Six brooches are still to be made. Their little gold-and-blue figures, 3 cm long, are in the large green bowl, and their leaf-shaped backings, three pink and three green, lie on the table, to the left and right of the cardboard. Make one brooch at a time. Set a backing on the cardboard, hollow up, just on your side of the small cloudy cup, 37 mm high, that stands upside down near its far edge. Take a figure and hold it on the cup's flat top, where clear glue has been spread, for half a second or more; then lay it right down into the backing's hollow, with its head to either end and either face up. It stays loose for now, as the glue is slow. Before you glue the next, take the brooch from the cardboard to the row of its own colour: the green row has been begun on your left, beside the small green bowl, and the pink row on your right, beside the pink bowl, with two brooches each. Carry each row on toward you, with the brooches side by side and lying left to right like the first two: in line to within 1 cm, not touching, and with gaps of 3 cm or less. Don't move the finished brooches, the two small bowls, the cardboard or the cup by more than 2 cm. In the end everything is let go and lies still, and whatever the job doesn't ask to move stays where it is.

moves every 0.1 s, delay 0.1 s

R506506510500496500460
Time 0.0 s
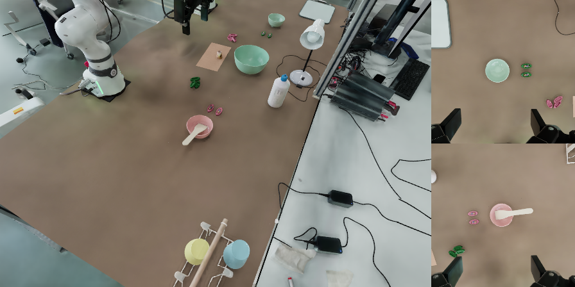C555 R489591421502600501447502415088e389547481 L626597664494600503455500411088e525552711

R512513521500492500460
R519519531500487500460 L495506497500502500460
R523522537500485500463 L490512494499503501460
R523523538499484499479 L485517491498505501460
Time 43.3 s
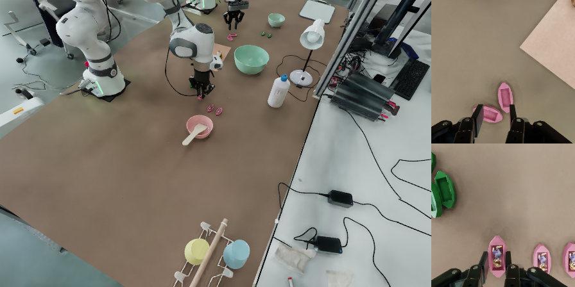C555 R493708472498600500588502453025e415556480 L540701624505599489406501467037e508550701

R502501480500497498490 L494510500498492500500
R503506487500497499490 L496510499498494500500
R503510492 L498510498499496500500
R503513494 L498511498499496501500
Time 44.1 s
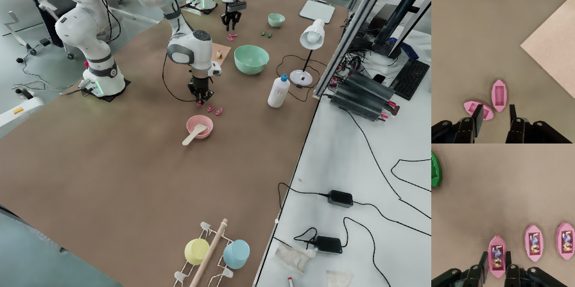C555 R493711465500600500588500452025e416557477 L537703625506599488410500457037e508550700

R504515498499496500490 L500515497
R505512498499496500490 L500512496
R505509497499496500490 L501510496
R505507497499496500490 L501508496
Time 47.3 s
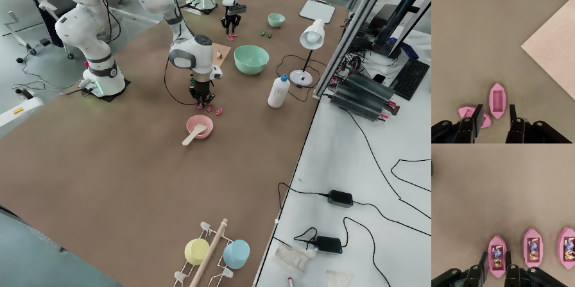C555 R494715464500600500590500456025e420560476 L537708624506599487410499456037e511552695

R503499506 L500498501
R503499506
R502500505
R502500504
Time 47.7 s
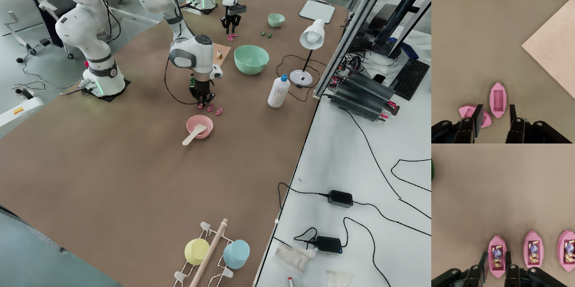C555 R495715465500600500590500456025e420560476 L538708624506599487410499456037e511552696

R501500502
hold
R501500499500501500514
R501500499500501500511
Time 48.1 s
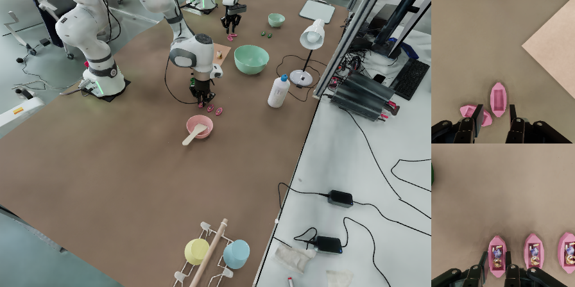C555 R495715466500600500589500455025e420560476 L538707624506599487410500456037e511552696

R501500499500500500511
hold
R501487501
R501474502
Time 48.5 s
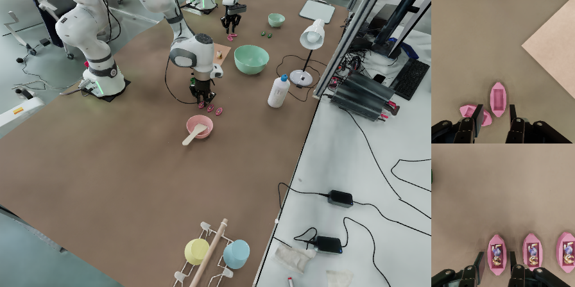C555 R495714466500600500589500455036e420560477 L537707624506599487410500456037e511552696

R509469512500499501495
R517468522501498500495
R523472530
R526479536502498500500
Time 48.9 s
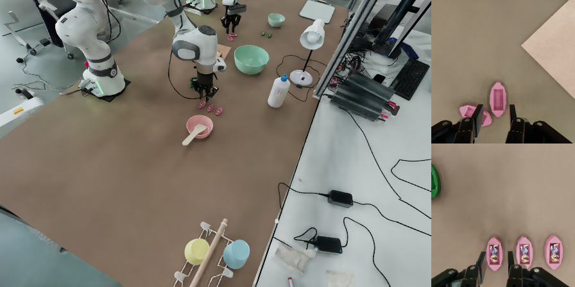C555 R499706469500600499590499457031e417557479 L537707624506599487410499456037e511552696

R528485538
R529488539502498501500
R523493530
R524495530502499501500
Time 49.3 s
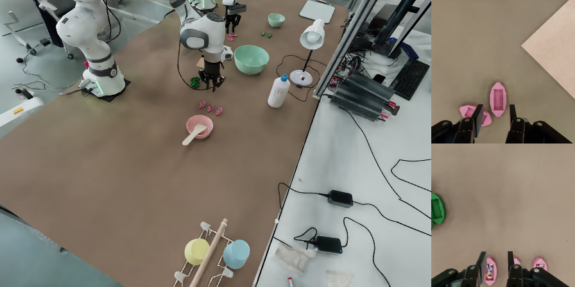C555 R507699479501600498591498459031e416557482 L537707624506599487410499456037e511552696

R526497531502499501500
R531497535502498502500
R526501529502498502500
R528501530502498502500
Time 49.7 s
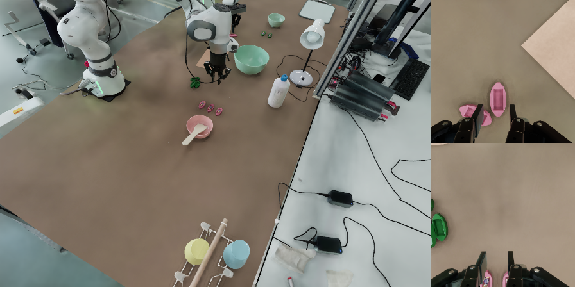C555 R513695488501600498592498461031e417557484 L537707624506599487410499456037e511552696

R530501530502498502500
R533500534502498501500
R528502528
R529502529501498501500
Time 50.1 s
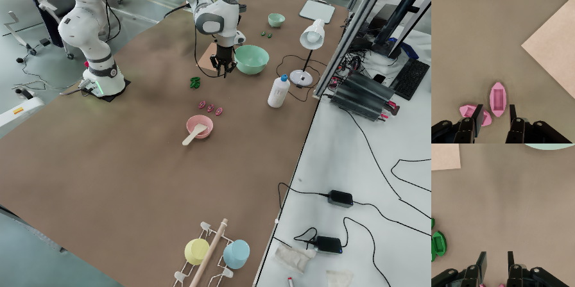C555 R520691497501600499593499463031e421559486 L537707624506599487410499456037e511552696

R530502530501497502500
R534500533501497502500
R530503527501498502500
R532505527501498501500
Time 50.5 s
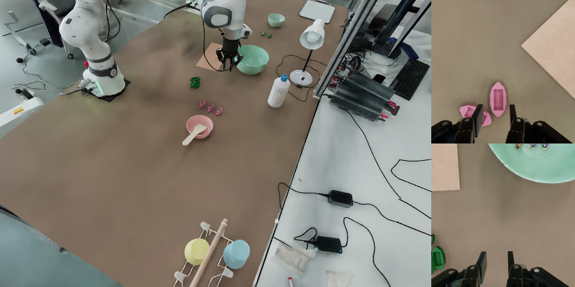C555 R527688505501600500594499466031e424562488 L537707624506599487410500456037e511552696

R535507528500497501500
R539506531500497501500
R533508526500497502500
R535510527501497502500
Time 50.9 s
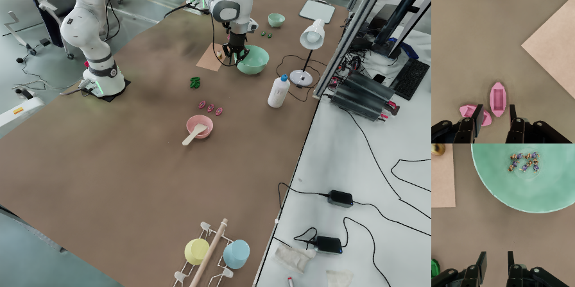C555 R535685513501600499595499468031e429566490 L537707624506599487410500456037e511552696

R538512527501497501500
R543513530501497501500
R536514524
R537515526 L501504498503500501500
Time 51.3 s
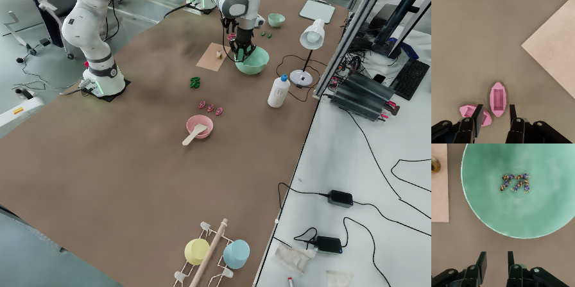C555 R544684521501600500596499471031e436572492 L537707624506599487410500456037e511552696

R540516527500498501500 L501508497505499503500
R544515529500497501500 L503510494508499504500
R537515524500497501500 L503510491506499503500
R537526523 L504513488506500503500
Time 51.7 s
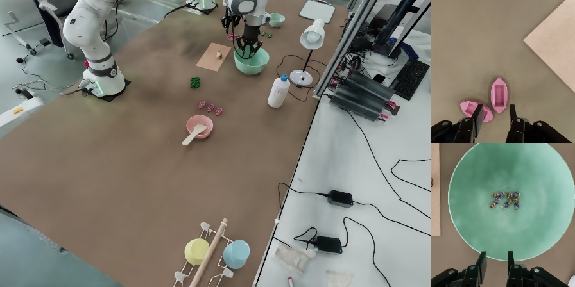C555 R553684528501600500596499473031e442580496 L537708626504600492410500456037e511552696

R536536522500498501500 L503516488506499504500
R537542522 L503517489506499504500
R530537517 L503515490505499503500
R523541510 L503515490503500502500
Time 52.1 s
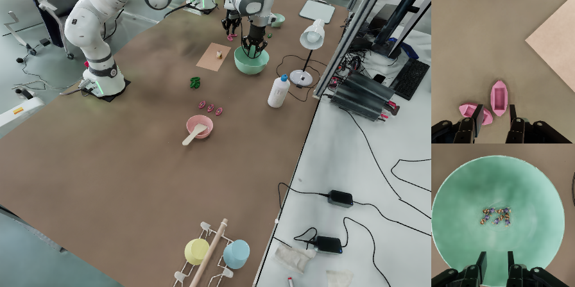C555 R561688535500600500597500474031e449592500 L538710624501600498411500455037e513553693

R515541504 L502514492
R510539500 L501514493
R508536499 L501513494
R508532500 L502512493
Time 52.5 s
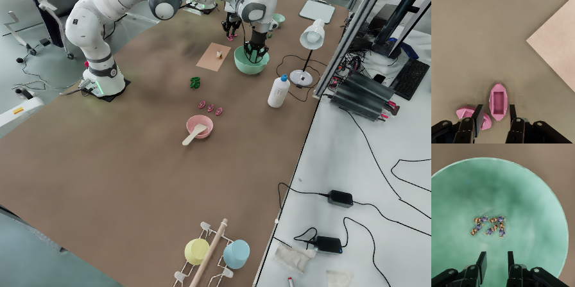C555 R564697537499600500597501474031e452601502 L538712624500600501411500455037e514555690

R508526501 L503510492
R508524502 L503509492
R508524502500498498500 L503509492
R508525502500498498500 L503509492
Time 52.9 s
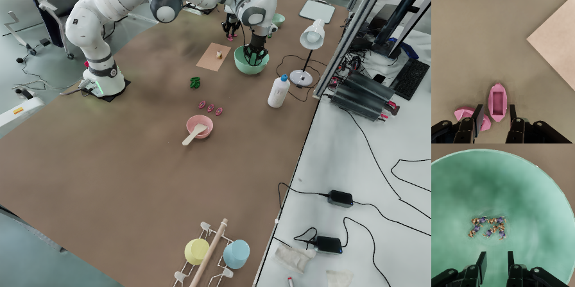C555 R564700536498600500596502474031e453604502 L538713624500600501411500455037e515555690

R508526501500498498500 L503510492
R508526501500498498500 L503510492
R508526501500498498500 L503510492
R508522501500498498500 L503509492
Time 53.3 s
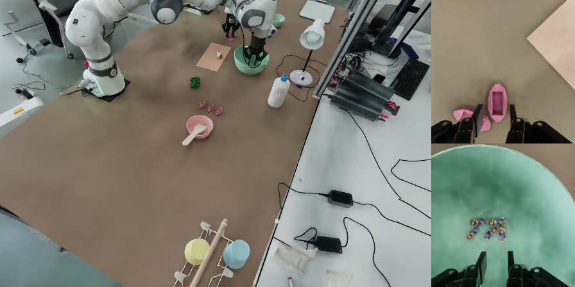C555 R564703537498600500596502474031e453605502 L538713624499600501411500455037e515556689

R509520501500498498500 L504508492
R509517501500498497500 L504508491
R508516501500498497500 L504508491
R507516501500498498500 L503507493
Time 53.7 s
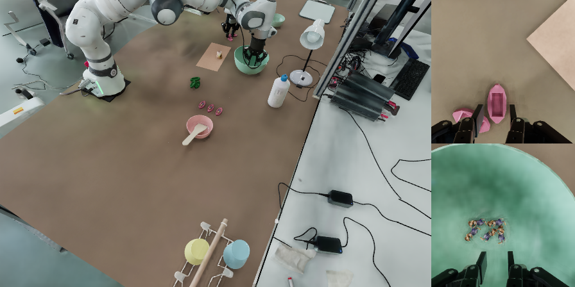C555 R564704537498600500596502474031e454606502 L538714624499600501411500455037e515556689

R506517500499498498500 L503506496
R505515500 L502503498
R505511501
R503505501
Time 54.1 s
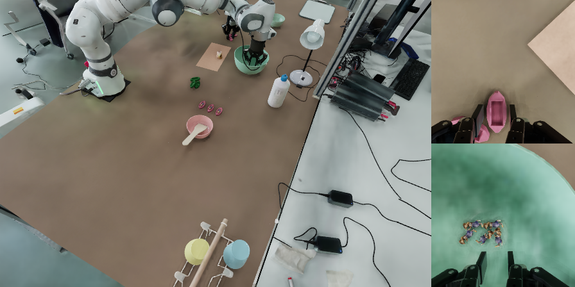C555 R565708537499600500597500474031e454608503 L539716622499600501410500455037e517558686

R503499500 L499497500
R501497499 L498498501
R500497499 L498498501
R498498499 L499498501
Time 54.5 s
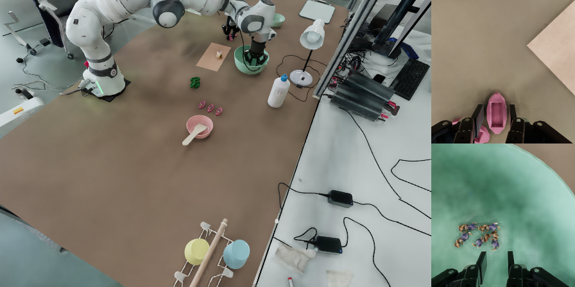C555 R566709537501600500597499475031e454610503 L539716622500600501410500456037e517558686

R497499499 L499498501
R497500499 L500498501
R497500499 L500498502
R497500499 L500498502
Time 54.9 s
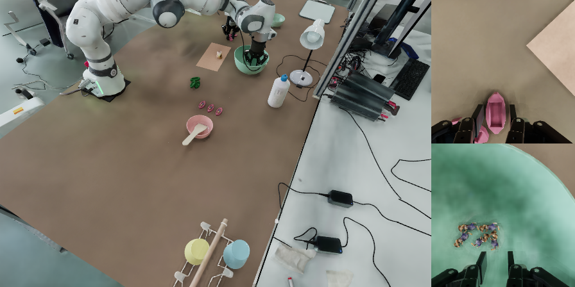C555 R567708537501600500597499475031e454610503 L538716622500600501410500456037e516558686

R497500499 L500498501
R497500499 L500498501
R497500499 L500498501
R497500499 L500498501
R497500499 L500498501
R498499500 L499498502
R498499500 L499499502
L499500503
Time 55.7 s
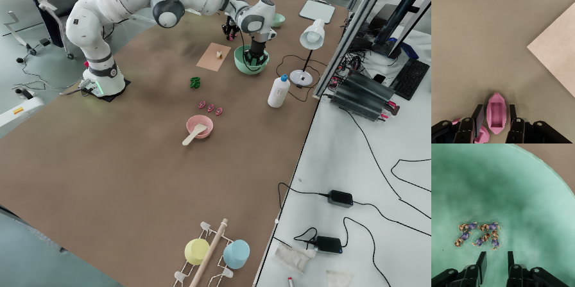C555 R566709537500600499597500475031e454610503 L539716622500600500410500455037e516558686

L499500503
L499500503
hold
hold
hold
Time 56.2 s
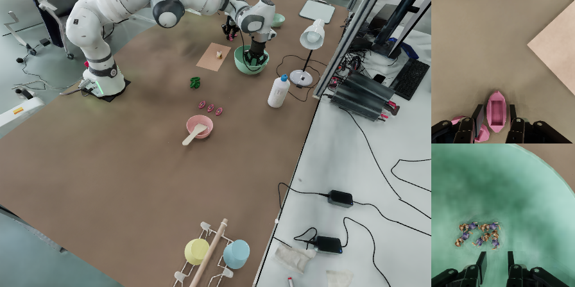C555 R566709537500600499597500475031e454609503 L538716622500600500410500455037e516557687

hold
hold
L500501500
L500502500
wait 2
L500502499500500500463
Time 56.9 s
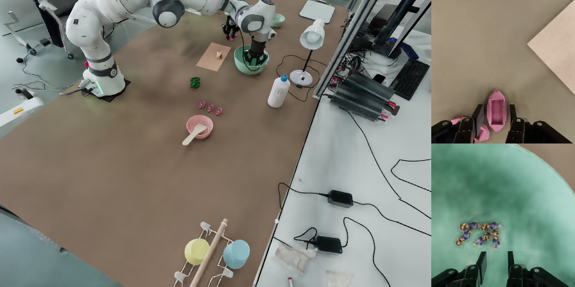C555 R566708537500600499597500475031e454609503 L538716622500600500410500455037e516557687

L500501499500500500463
L500501499500500500464
L500501499500500500475
L500501499500500500475
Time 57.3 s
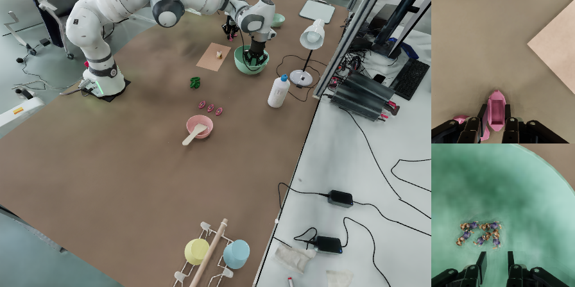C555 R566708537500600499597500475031e454609503 L538716622500600500410500456025e516557687

L500501499500500500475
L499489498
L498477496
L495475493500507500490
L491475490500514501490
L489482488500521501490
L488490488500525501490
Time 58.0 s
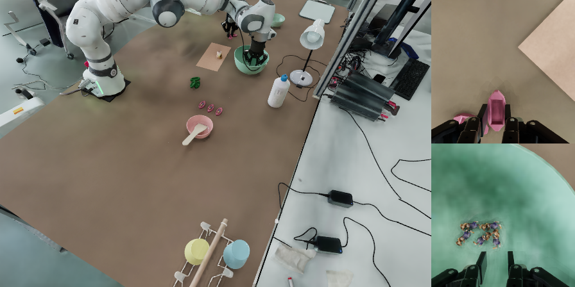C555 R566708537500600499597500475031e454609503 L537711620501600500408501462025e514555690

L490495487500526501490
L491498486501527501490
L493498485501528501490
L493499483501528501490
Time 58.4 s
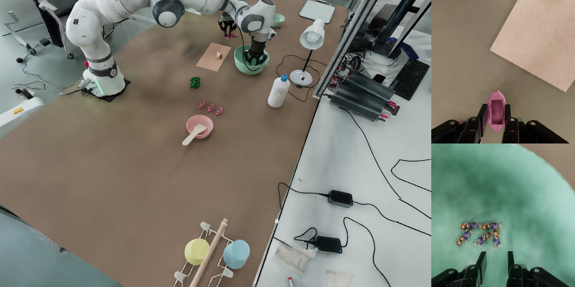C555 R566708537500600499597500475031e454609503 L532709618501600500401501486025e512554691

R500505501501500500490 L493500482501528502490
R500510501501499500490 L493502482501528502490
R500512501501499500491 L493503481501528502490
R501514501 L492505480501528502490
